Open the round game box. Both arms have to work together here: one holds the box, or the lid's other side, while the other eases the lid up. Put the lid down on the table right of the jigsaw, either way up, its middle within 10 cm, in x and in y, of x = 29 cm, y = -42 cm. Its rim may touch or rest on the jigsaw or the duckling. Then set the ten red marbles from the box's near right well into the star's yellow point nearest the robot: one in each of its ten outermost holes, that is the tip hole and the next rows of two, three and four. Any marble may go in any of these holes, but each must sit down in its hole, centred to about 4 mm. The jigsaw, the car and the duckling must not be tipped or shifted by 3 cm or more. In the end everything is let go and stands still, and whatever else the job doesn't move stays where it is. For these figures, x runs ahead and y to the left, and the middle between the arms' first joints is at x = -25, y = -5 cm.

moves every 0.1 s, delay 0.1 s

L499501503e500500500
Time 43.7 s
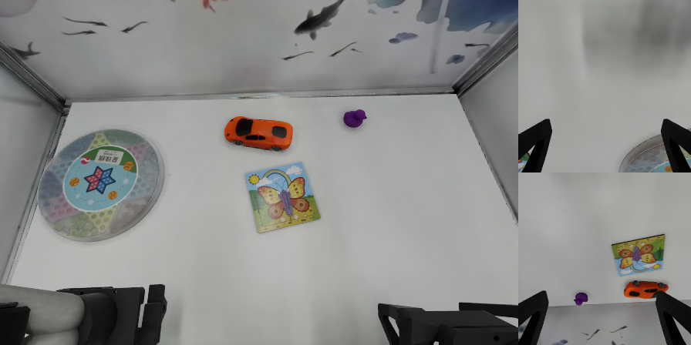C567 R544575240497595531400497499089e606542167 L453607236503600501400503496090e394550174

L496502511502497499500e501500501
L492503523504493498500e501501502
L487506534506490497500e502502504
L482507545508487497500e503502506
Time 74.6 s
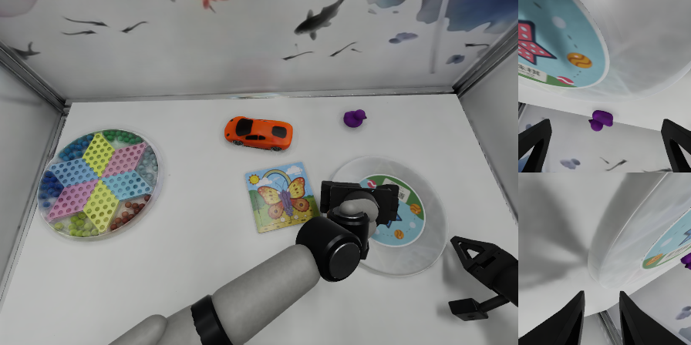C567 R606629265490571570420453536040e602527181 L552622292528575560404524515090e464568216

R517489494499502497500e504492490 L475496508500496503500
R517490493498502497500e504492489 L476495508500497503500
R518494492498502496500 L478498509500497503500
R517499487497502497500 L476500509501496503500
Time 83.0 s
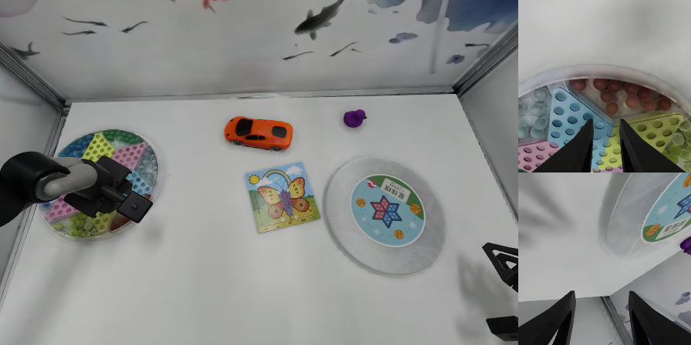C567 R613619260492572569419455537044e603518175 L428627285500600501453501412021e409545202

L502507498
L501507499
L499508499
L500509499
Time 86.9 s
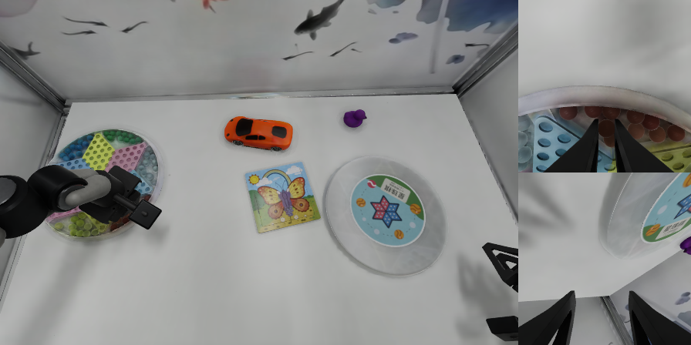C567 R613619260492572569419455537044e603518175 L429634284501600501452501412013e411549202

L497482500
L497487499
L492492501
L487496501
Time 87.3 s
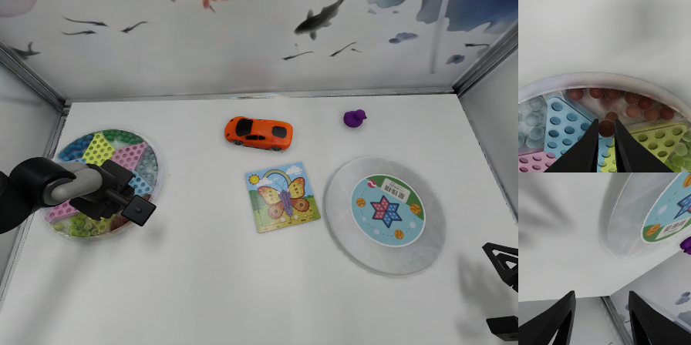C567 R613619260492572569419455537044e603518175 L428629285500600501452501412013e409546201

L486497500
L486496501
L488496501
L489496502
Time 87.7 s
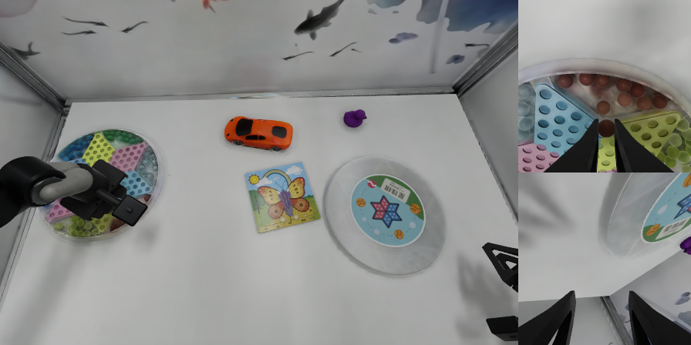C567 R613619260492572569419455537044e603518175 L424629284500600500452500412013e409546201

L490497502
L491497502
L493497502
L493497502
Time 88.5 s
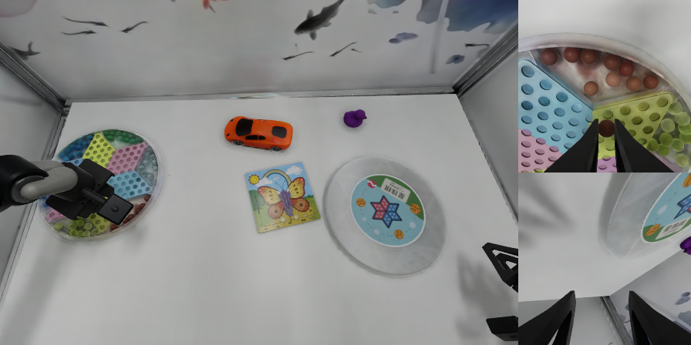C567 R613619260492572569419455537044e603518175 L418629284500600500453500412013e409546201

L496498502
L498500502
L500502501
L500503501
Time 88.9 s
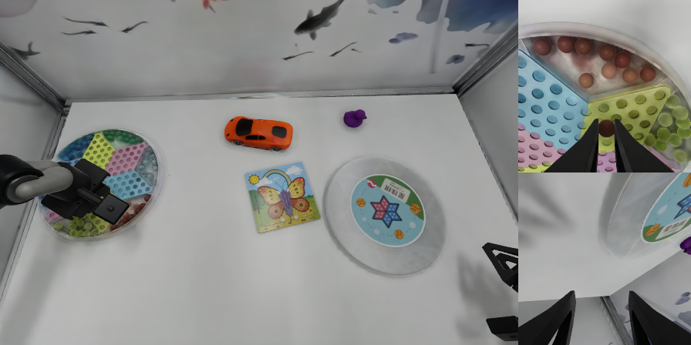C567 R613619260492572569419455537044e603518175 L417629285500600500453500412013e409546201

L500503501
L501504501
L501506500
L501504500
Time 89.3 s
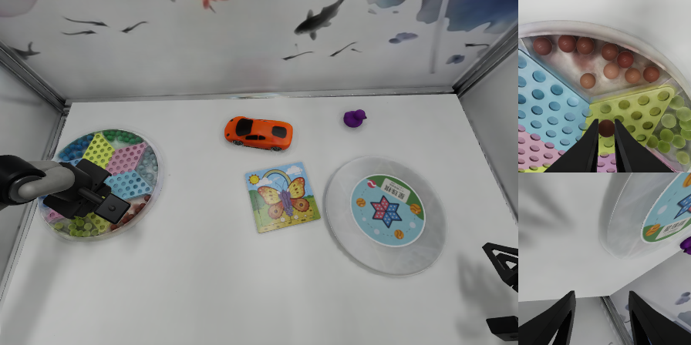C567 R613619260492572569419455537044e603518175 L417630285500600500453500412013e410546202

L500502500
hold
hold
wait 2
L501502500
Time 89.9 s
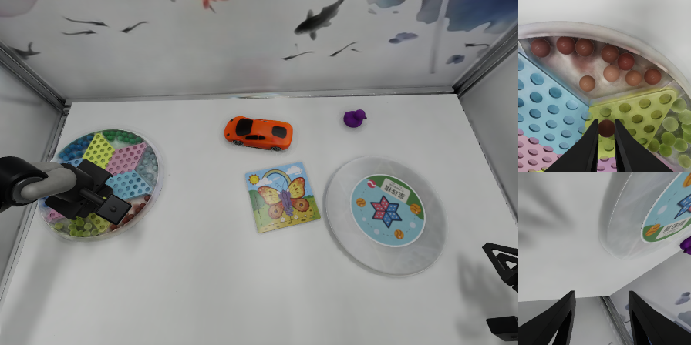C567 R613619260492572569419455537044e603518175 L417631285500600500453500412013e410547202

L502505499
L502506499
L501506499
L500505500
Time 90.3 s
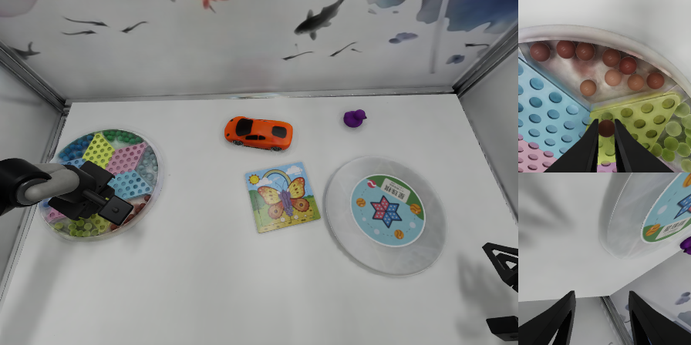C567 R613619260492572569419455537044e603518175 L417632285500600500453500412013e410547202

L500503500
L500502500500500500506
L501501500500500500506
L501500500500500500505
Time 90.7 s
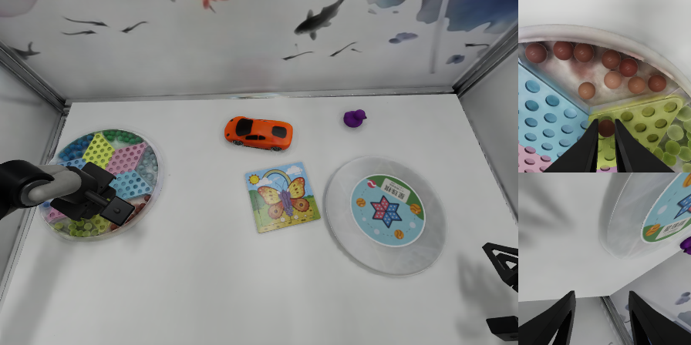C567 R613619260492572569419455537044e603518175 L417633285500600500453500412017e410548202

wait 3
L499498499
L498497499
L498491499
L498487499
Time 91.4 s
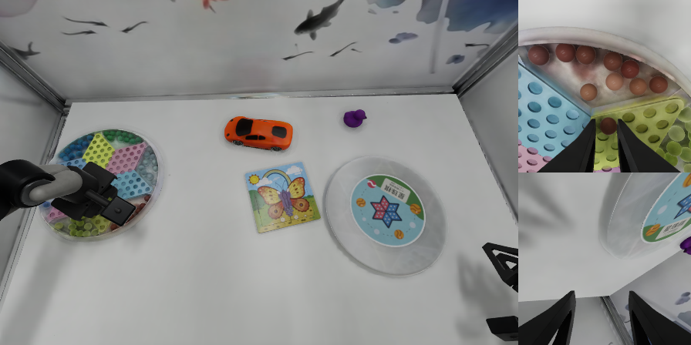C567 R613619260492572569419455537044e603518175 L418633285501600501452501412017e410548202

L500489500501506502500
L502494500503512503500
L506498499503517503500
L506498499503517503500
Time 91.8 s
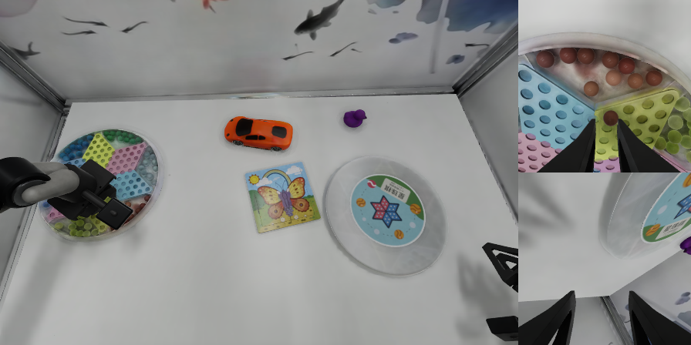C567 R613619260492572569419455537044e603518175 L419630285499600503441502420017e409546202

L505497500503516503500
L507496500504516503500
L507497500504517503500
L506498500503517503500
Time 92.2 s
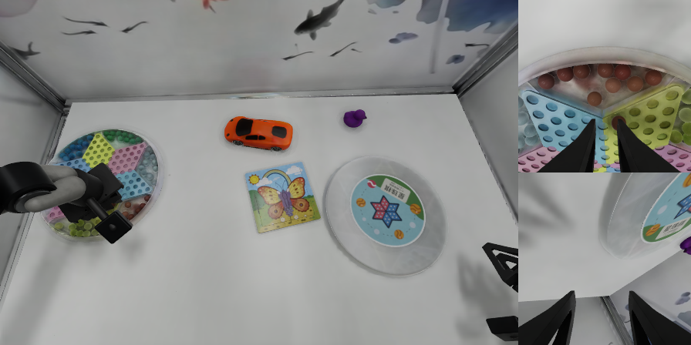C567 R613619260492572569419455537044e603518175 L422630285496600509424503435017e409546201

L502498501502510502500
L503498500502509502500
L504498500502511502500
L506498500502511502500
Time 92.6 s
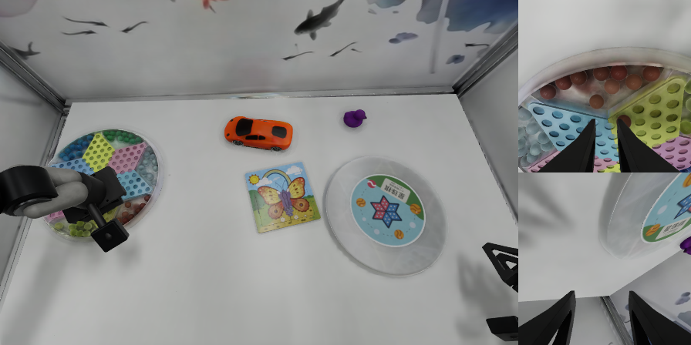C567 R613619260492572569419455537044e603518175 L423630284495599512415502448017e409545201

L504498501502510502500
L506498500502511502500
L506499500502511502500
L505500500502507501500
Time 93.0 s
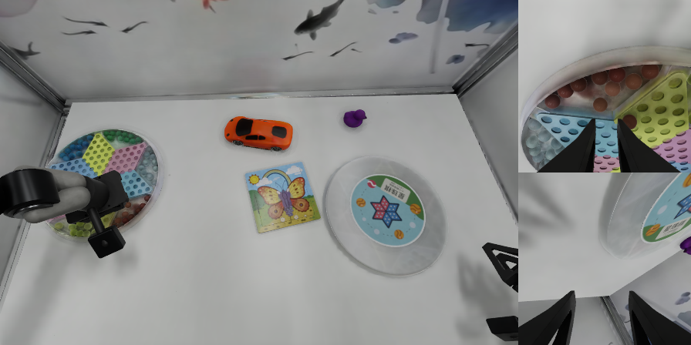C567 R613619260492572569419455537044e603518175 L424630284494599515409500458017e409545202

L502502501
L500504501
L499505501
L501506500
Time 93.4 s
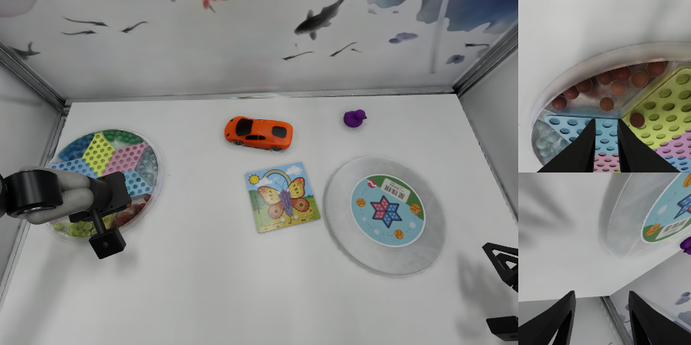C567 R613619260492572569419455537044e603518175 L425630285493598517407500462018e410546202

L501506499
L500505499
L500503500
hold
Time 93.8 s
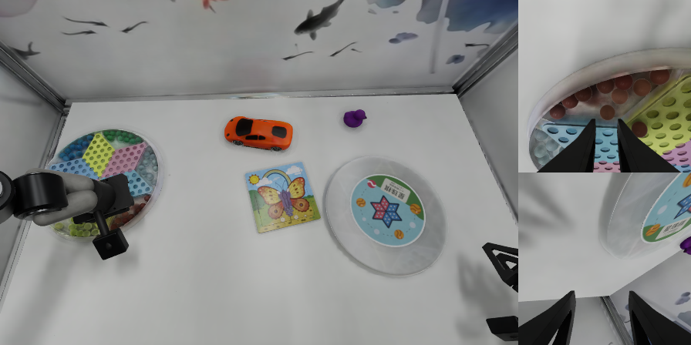C567 R613619260492572569419455537044e603518175 L425632285493598517407500462018e410547202

hold
hold
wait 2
L499502499
L499504499
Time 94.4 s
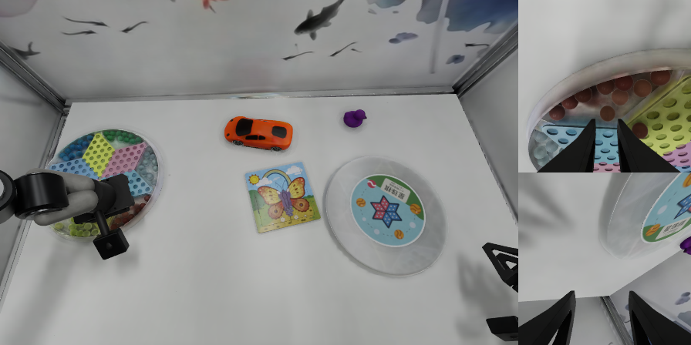C567 R613619260492572569419455537044e603518175 L425632285493598517407500463018e410547202

L499508500
L499510501
L501509501
L502506500
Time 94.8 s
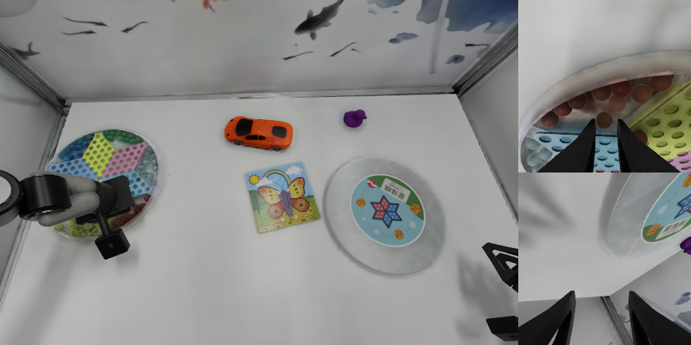C567 R613619260492572569419455537044e603518175 L424636285493598517407500463018e411548203

L501503500500500500492
L500501501500500500492
hold
hold
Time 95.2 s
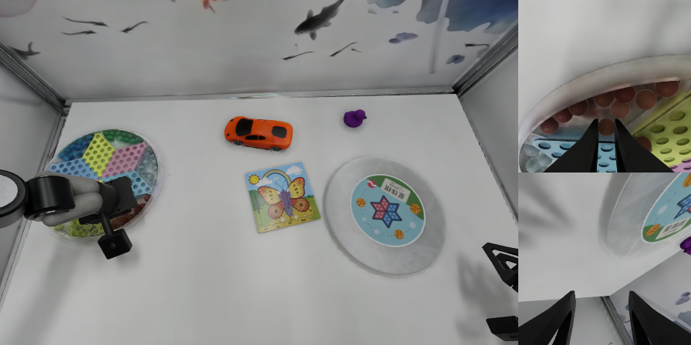C567 R613619260492572569419455537044e603518175 L425636285493598517407500463013e412549203

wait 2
L500498499
L499496498
L498490499
L498485500
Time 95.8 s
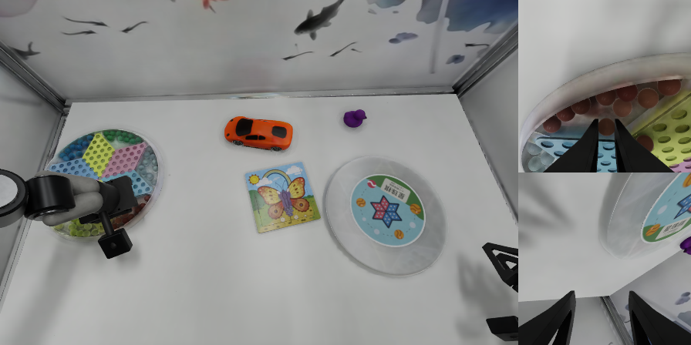C567 R613619260492572569419455537044e603518175 L425635285494598517407501463013e411548203

L497483500
L497482501
L498486500
L493491497500503500500
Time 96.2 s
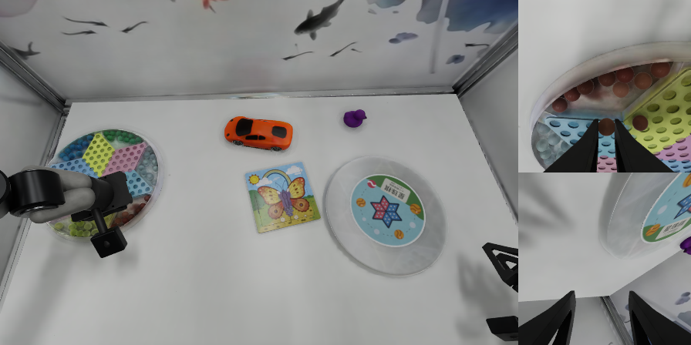C567 R613619260492572569419455537044e603518175 L425630286494598517407501463013e410546202

L490495495499505500500
L487496495500505501500
L488496496500504501500
L490496497500504501500
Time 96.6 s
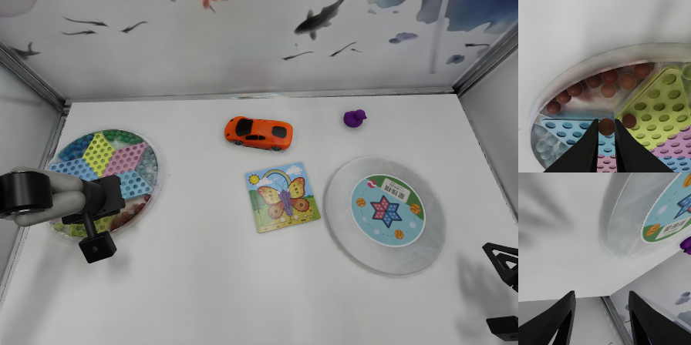C567 R613619260492572569419455537044e603518175 L422629283496599516405501469013e409544201

L492496498501504500500
L492496499501503500500
L490497498500503501500
L492498498
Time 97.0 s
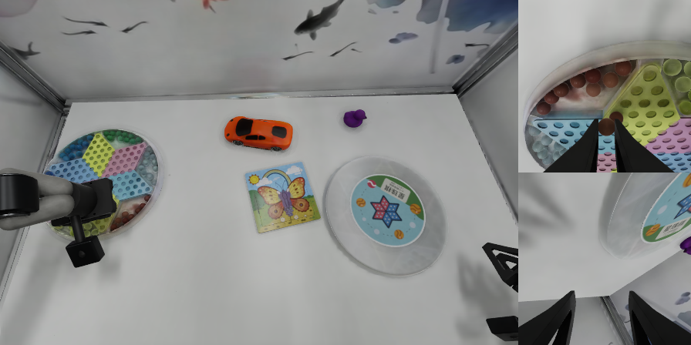C567 R613619260492572569419455537044e603518175 L420628282496599516403501475013e408544200

L494498498501502500500
L493498498501503500500
L492499497
L494499497500502500500
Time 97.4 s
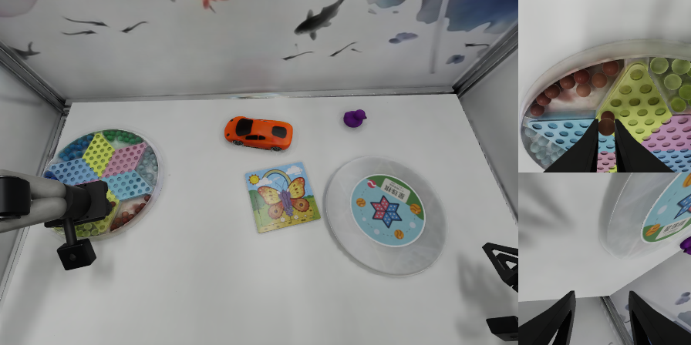C567 R613619260492572569419455537044e603518175 L418628281497598517402501478013e407543200

L495500498
L496501499
L498503500
L499504500
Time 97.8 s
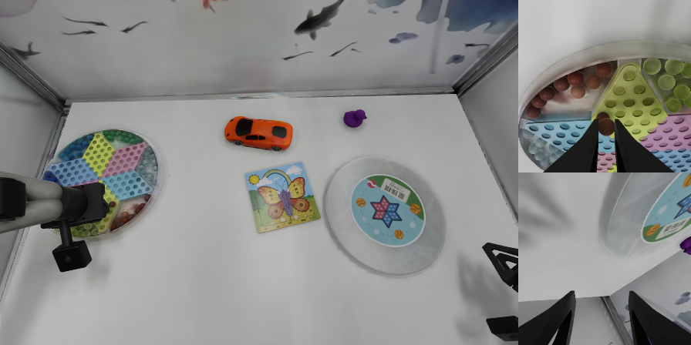C567 R613619260492572569419455537044e603518175 L417629281497598517402501480013e407544200

L499505500
L499505500
L500505500
L500503501
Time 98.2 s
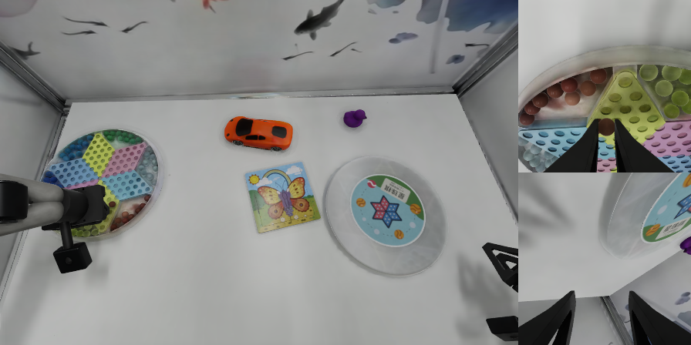C567 R613619260492572569419455537044e603518175 L417631280497599517402500480013e407544200

hold
hold
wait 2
L500501502
L499503502
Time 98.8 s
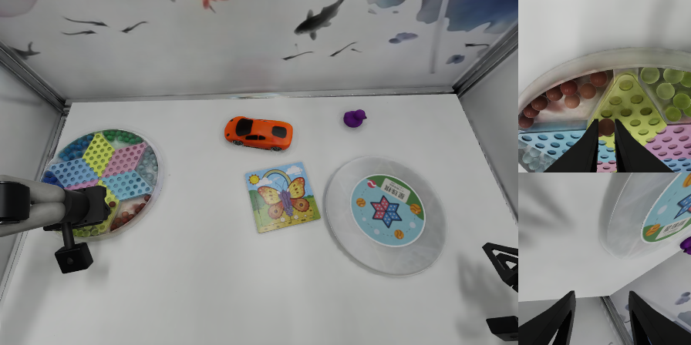C567 R613619260492572569419455537044e603518175 L416631280497599517402500480013e407545200

L500504502
L500505501
L501504500
L500504500
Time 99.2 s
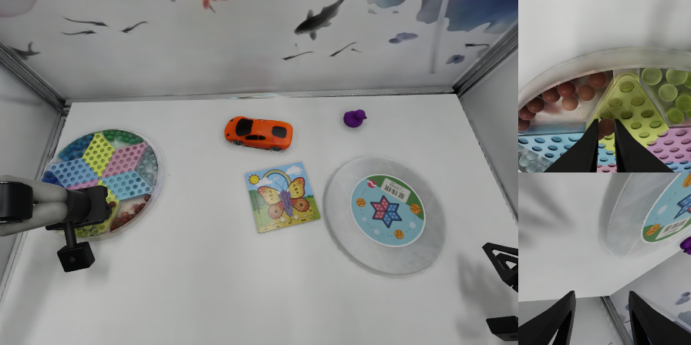C567 R613619260492572569419455537044e603518175 L416633281497599517402500479013e408546200

L500502500500500500506
L500501501500500500506
hold
hold
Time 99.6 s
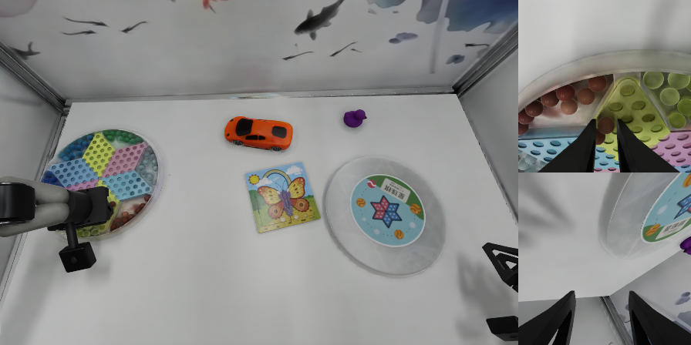C567 R613619260492572569419455537044e603518175 L416633281497599517402500479017e408546200

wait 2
L499497499
L498495499
L498492499
L499489499
L503490500498493500500
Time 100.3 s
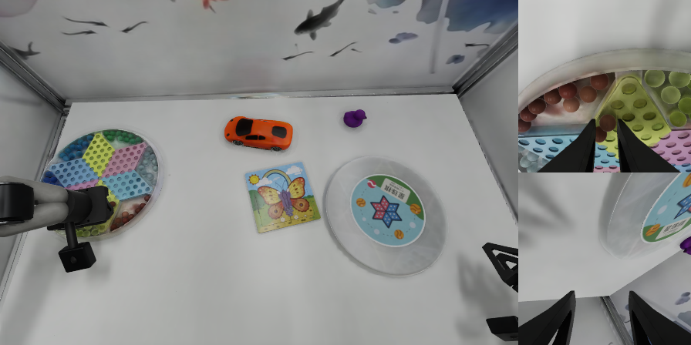C567 R613619260492572569419455537044e603518175 L417631281498598517402501479017e408546200

L506494499495486499500
L505498499497489499500
L505499500497490499500
L507499500496487499500
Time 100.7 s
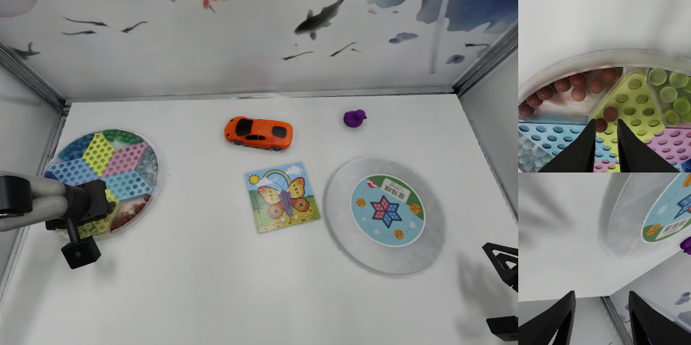C567 R613619260492572569419455537044e603518175 L418630280497599512407502464017e408544201

L506498501496489499500
L506498501497490499500
L506499500497489499500
L507499499496489499500
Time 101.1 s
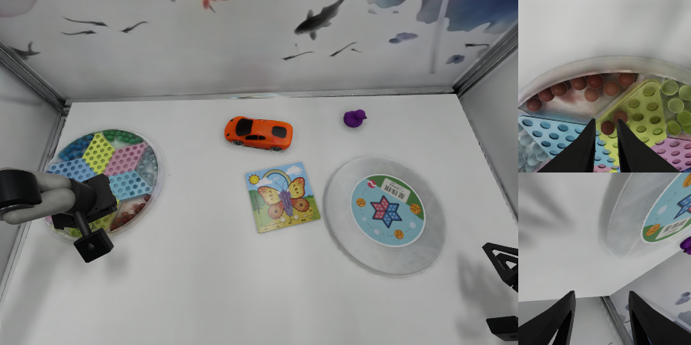C567 R613619260492572569419455537044e603518175 L420630281498600507414502448017e409544201

L505499499497493499500
L506499501498494499500
L504500500497492499500
L505500499497491499500
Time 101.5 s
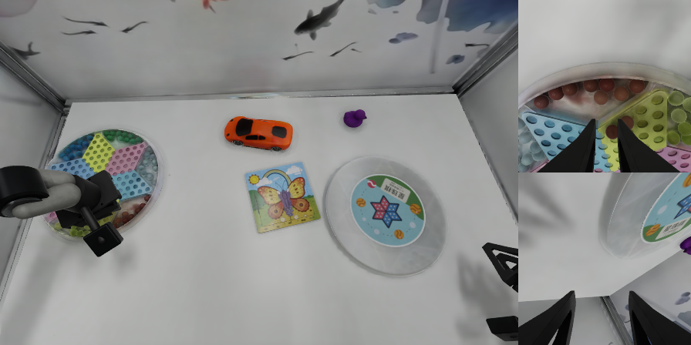C567 R613619260492572569419455537044e603518175 L422630281499600503420501440017e409544202

L506500499497491499500
L503500499498494500500
L502501500
L502503499
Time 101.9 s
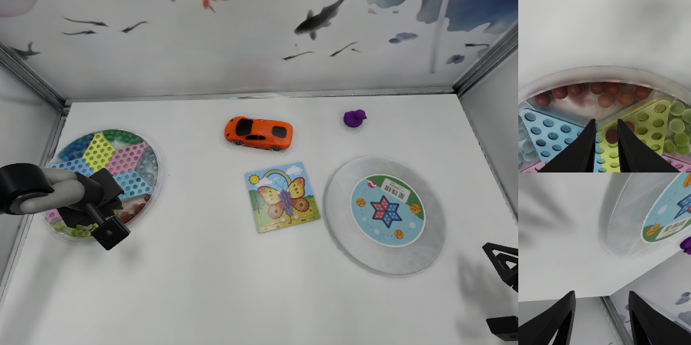C567 R613619260492572569419455537044e603518175 L423630281500600501426501433017e410544202

L502505499
L502505499
L500506499
L500507499
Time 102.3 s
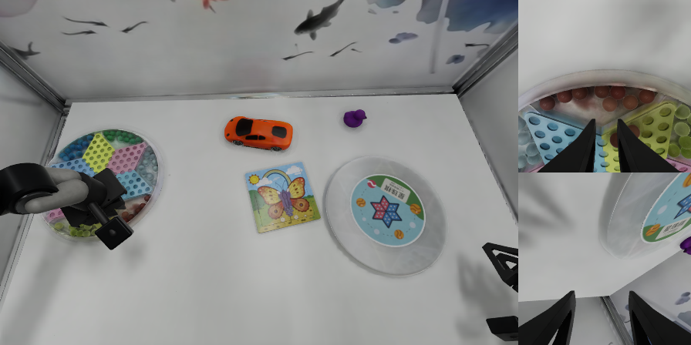C567 R613619260492572569419455537044e603518175 L424631281500600501426500433017e410545202

L500505498
L501503498
hold
hold
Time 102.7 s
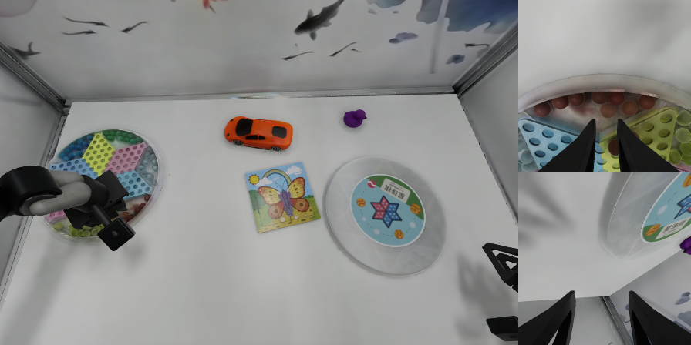C567 R613619260492572569419455537044e603518175 L424633281500600501426500433017e410546203

hold
L501502499
L501505499
L501508499
L501510499
L501508499
L500505501
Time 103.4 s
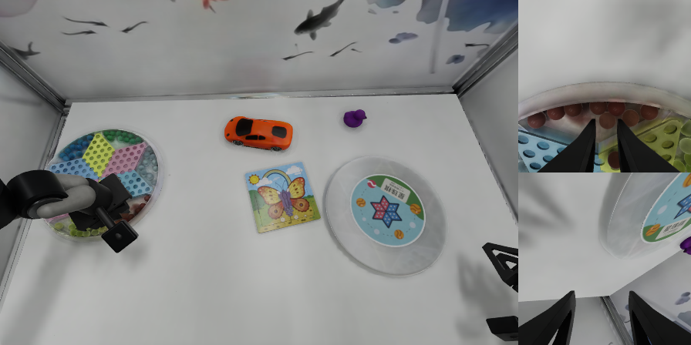C567 R613619260492572569419455537044e603518175 L424636280499600500426500433017e411547203

L501502502500500499492
L501501500500501499492
L501500500
hold
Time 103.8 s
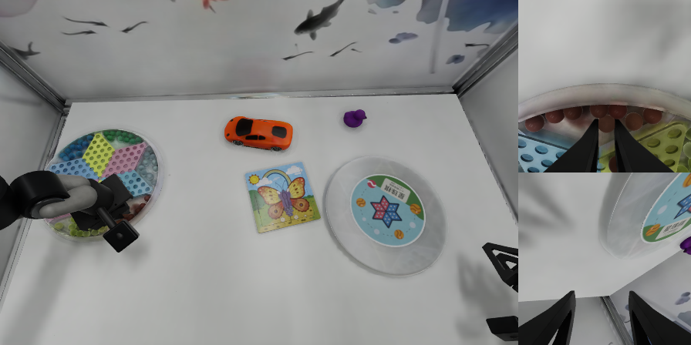C567 R613619260492572569419455537044e603518175 L424637280500600500426500433013e412548203

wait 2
L499498499
L498496499
L498490499
L499486499
L497482500
